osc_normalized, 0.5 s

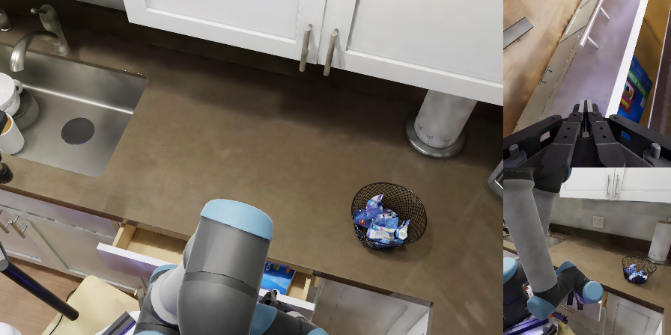R 293 -100 -61, 26 61 -75, 58 52 62, 1. Camera -84 -296 1371, 43 27 -86, 53 -85 0

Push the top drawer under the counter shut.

[0.173, 0.048, -0.014, 0.166, -0.151, -0.144, 1.00]
